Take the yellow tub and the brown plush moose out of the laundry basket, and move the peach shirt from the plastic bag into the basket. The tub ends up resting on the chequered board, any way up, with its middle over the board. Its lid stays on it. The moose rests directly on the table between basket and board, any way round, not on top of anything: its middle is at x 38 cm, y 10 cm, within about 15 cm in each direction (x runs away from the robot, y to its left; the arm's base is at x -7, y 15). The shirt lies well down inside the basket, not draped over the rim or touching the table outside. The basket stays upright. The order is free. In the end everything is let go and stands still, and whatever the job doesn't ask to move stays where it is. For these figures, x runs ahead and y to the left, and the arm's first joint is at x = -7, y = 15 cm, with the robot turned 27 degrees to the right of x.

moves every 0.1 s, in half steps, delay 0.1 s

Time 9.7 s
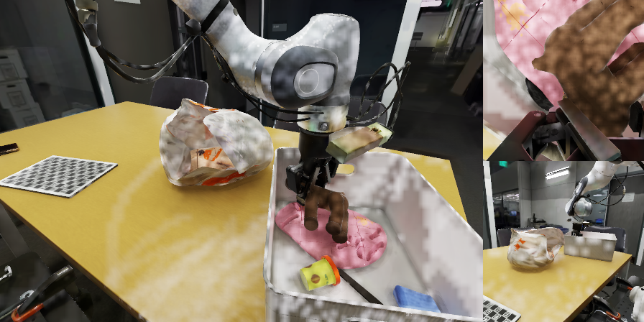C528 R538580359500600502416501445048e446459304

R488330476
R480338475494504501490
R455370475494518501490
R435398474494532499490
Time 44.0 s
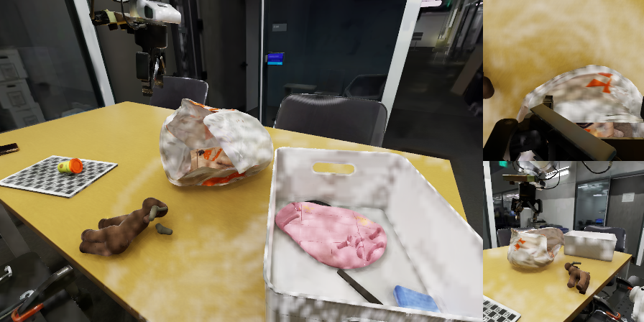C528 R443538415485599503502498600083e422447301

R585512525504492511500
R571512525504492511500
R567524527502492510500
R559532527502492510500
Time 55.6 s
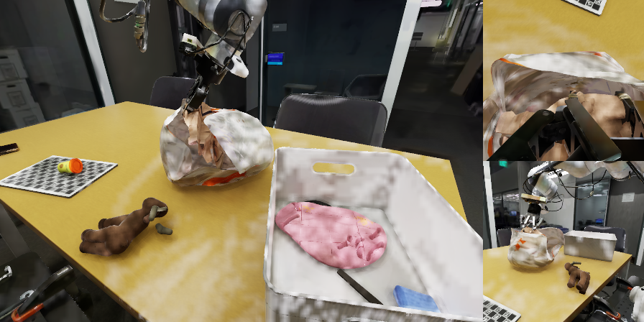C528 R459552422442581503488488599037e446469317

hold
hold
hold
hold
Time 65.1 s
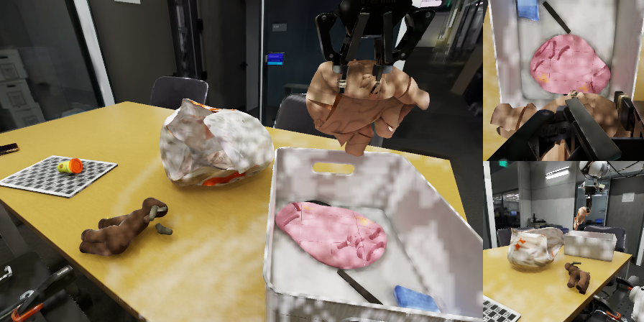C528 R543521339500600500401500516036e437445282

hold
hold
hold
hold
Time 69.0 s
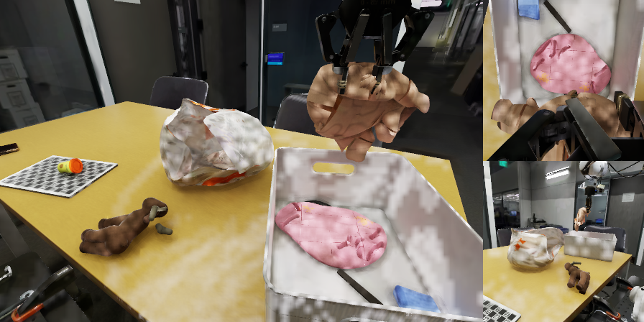C528 R543523340500600500401500516036e438446282

R495598483
R493604479
R493572481
R493570483
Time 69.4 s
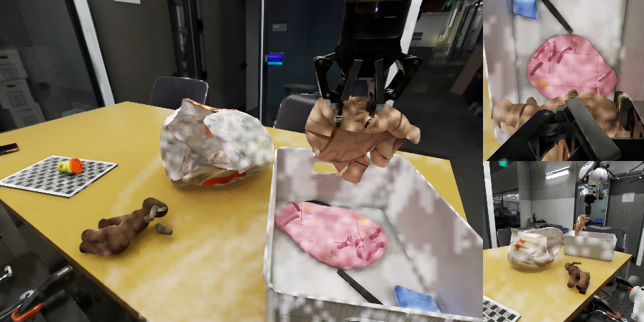C528 R544538339499600500401499516036e440447283

R492572485
R492584485
R492568485
R492572485
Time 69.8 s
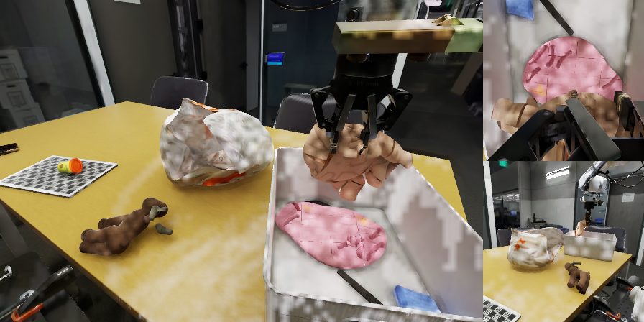C528 R543549339499600501401499517036e442448284

R494576485
R494586485
R494566485
R492560462
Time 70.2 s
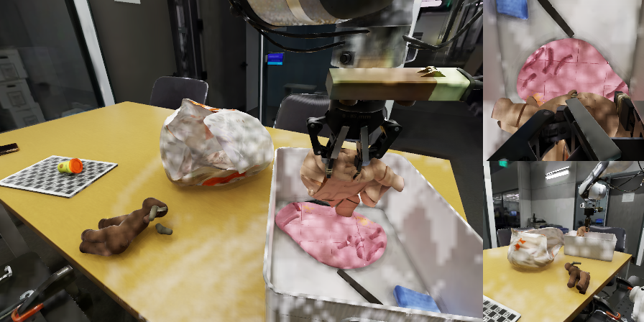C528 R543561338499600501401499517036e445449285

R489554442
R489542440
R485546429
R481548424
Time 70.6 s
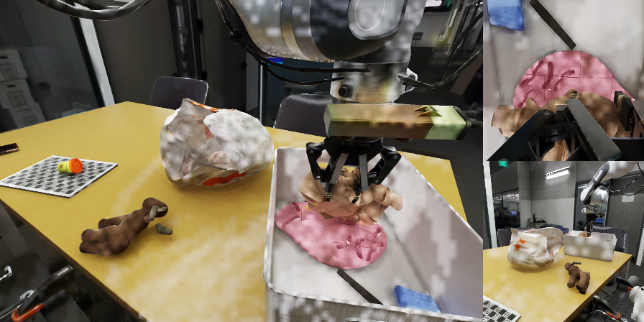C528 R543568332500600501402499518036e446450284

R480542432
R476552434
R477558438
R480552446
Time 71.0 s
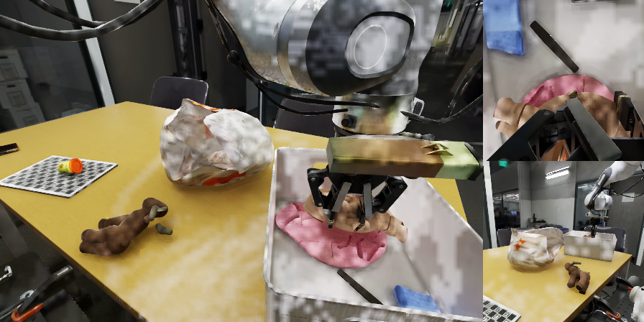C528 R542576324500600500402500519036e447450283

R483554453
R486550461
R489546468
R490538472
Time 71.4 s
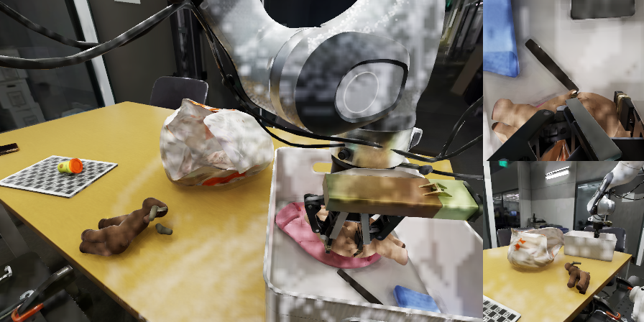C528 R540584319500600500402500518036e449451282

R492532476
R493526479
R493524481
R493522481
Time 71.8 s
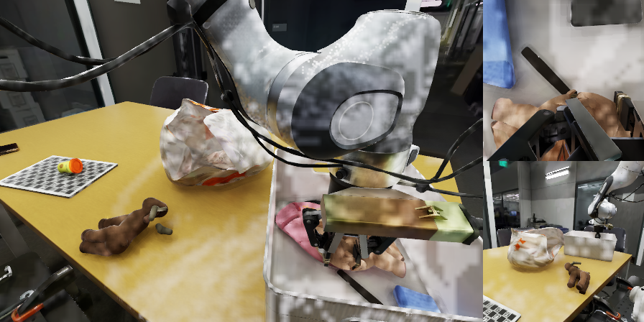C528 R540588317500600500402500518036e451453283

R493520481
R493520481
R493518481
R493514483
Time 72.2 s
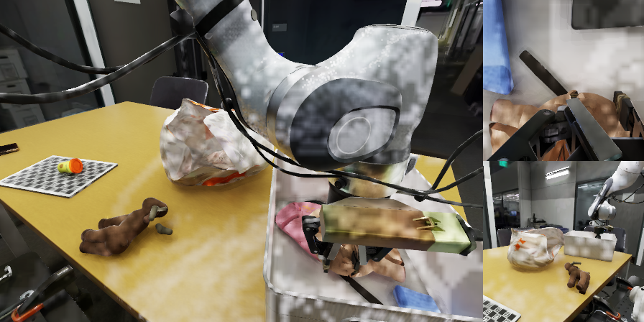C528 R540591317500600500402500518035e452453283

R493508483
R492504485
R492504485
R492504485
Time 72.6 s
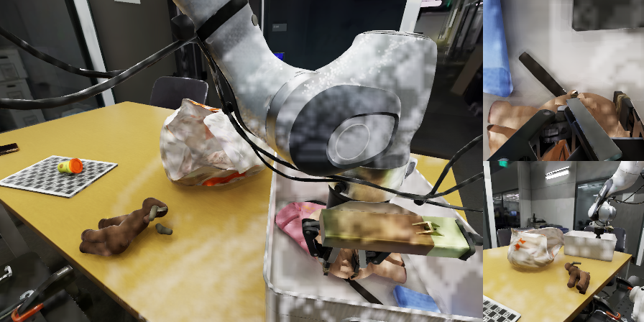C528 R540592317500600500402500518035e452454283

R492504485
R492502487
R493500491
R493498495
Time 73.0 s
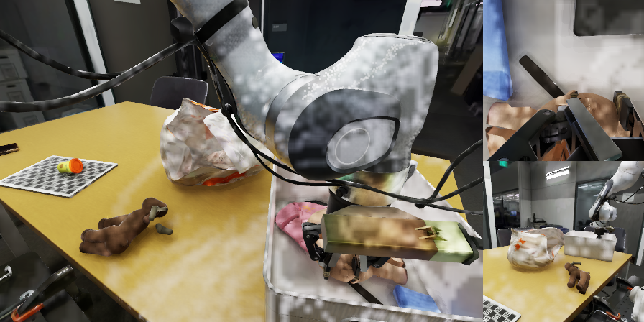C528 R540592315500600500401500516035e452454283

R494498497
R494496499
R494496499
R494496499
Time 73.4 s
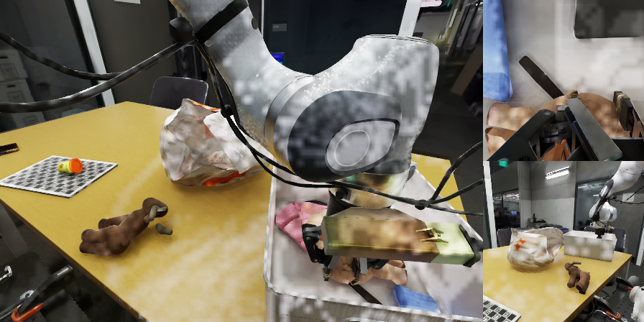C528 R539592315500600500401500516035e452454283

R496498499
hold
hold
hold
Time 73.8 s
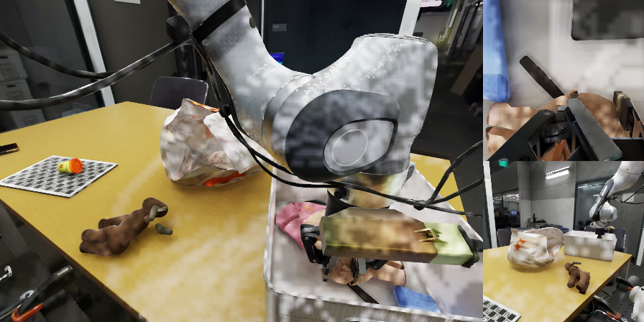C528 R539592314500600500401500516035e452453283

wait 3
R500498502500502500540
R500498502500502500540
R500498502500502500540
R502498502500500500540
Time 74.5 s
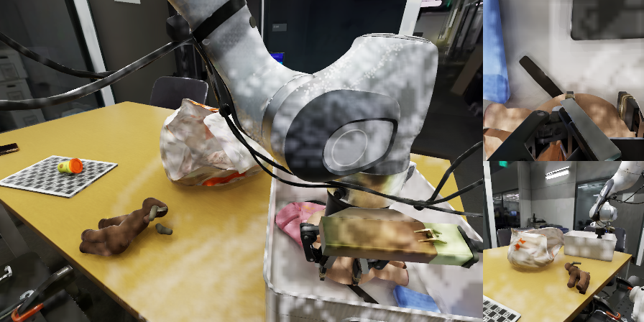C528 R539592314500600500401500516052e452453283

R502498502498500500531
R502498502498500500523
R502498502498500500515
R502498502498500500506
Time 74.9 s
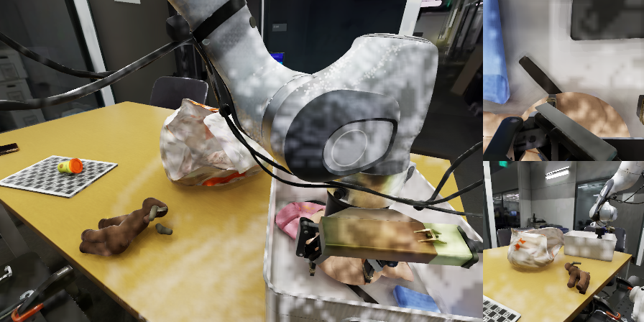C528 R539592314500600500401500516083e452453283

hold
hold
hold
hold
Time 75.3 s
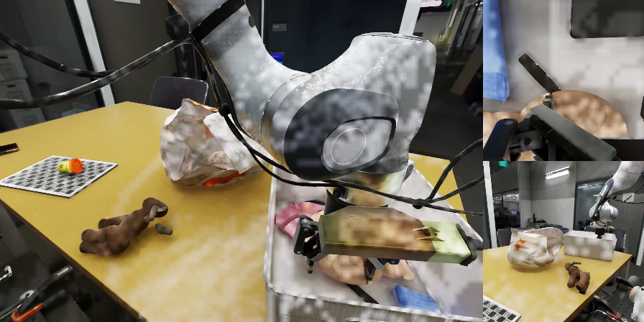C528 R539592315500600500401500516083e452453283

hold
hold
hold
R501474492
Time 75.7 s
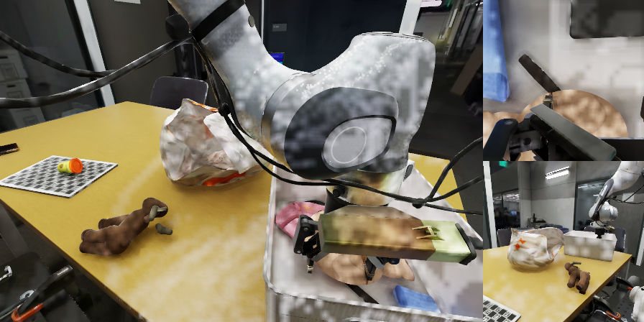C528 R539592315500600500401500516083e451453283

R500446490
R496404485
R493372483
R488350484
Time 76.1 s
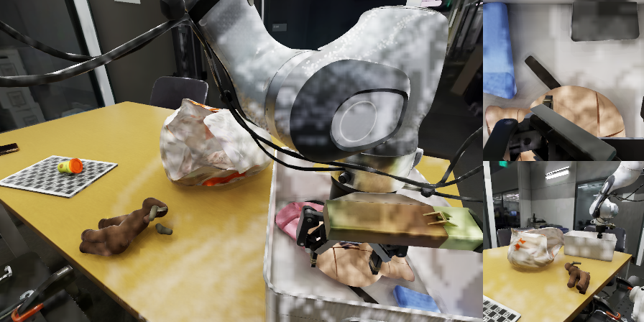C528 R539582313499600499401500517083e446450281

R484342487
R481344491
R481352495
R482378497
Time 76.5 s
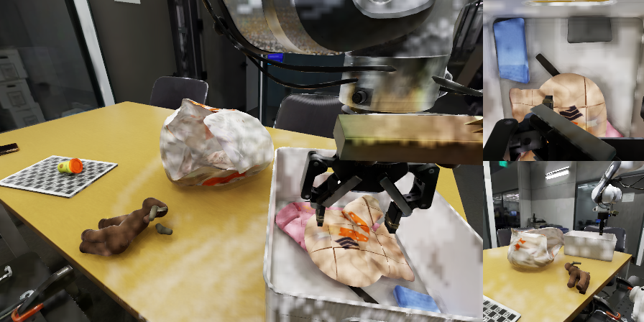C528 R537557312500600498402500518083e434443277

R486404500
R491448503
R497480506
R501502506504496503500
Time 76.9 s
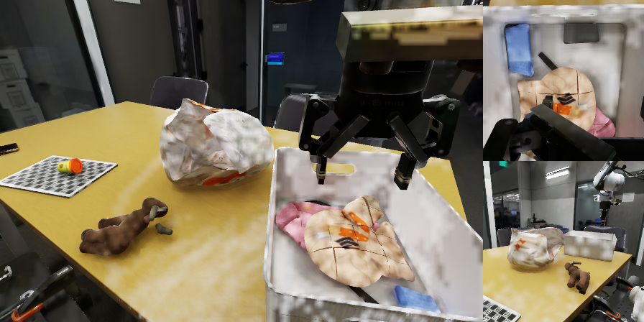C528 R536544311501600498402501518083e427440274

R503510509504496503500
R503510509504496503500
R505510509504496503500
R505510509504496503500
R505508509
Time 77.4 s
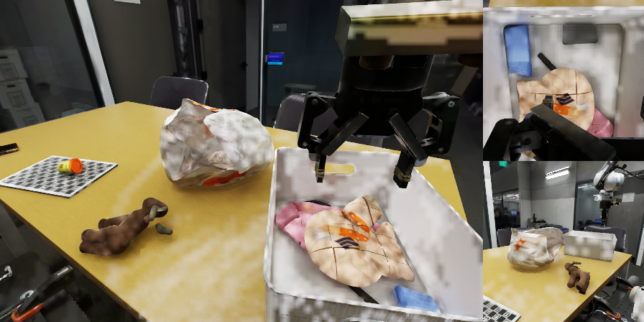C528 R535545311500600498402500517083e427440274

R505504507
R505500505
R506498503
hold
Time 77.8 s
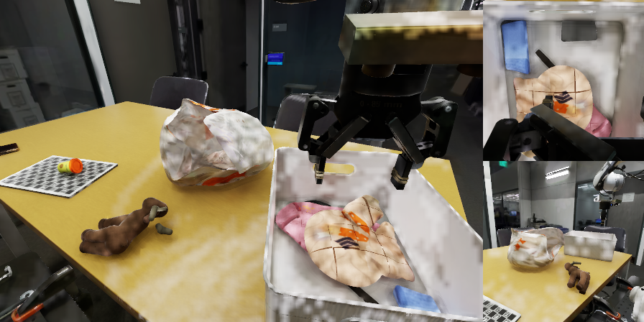C528 R536545312499600499401499516083e428441275

hold
hold
hold
hold
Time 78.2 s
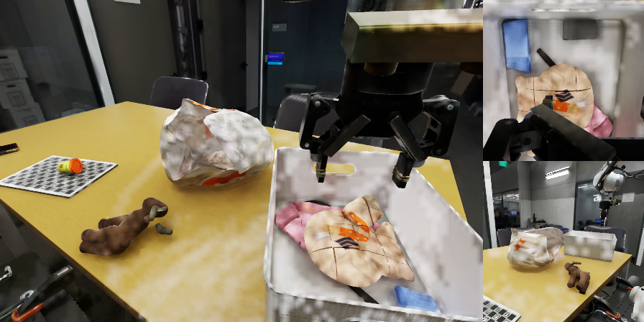C528 R536545312499600499401499516083e428441275

hold
hold
hold
hold
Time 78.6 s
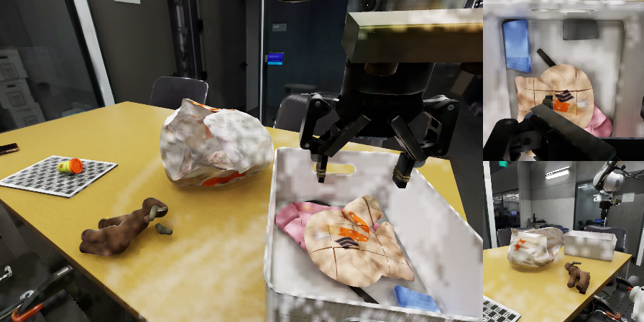C528 R536545312499600499401499516083e428441275

hold
hold
hold
hold
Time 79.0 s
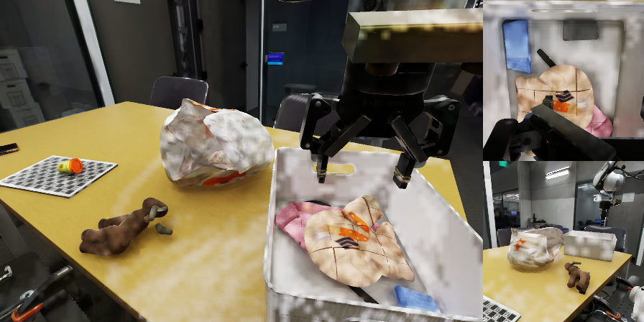C528 R536545312499600499401499516083e428441275

hold
hold
hold
hold
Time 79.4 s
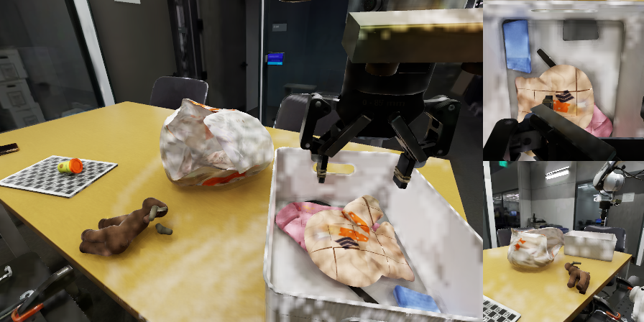C528 R536545312499600499401499516083e428441275

done
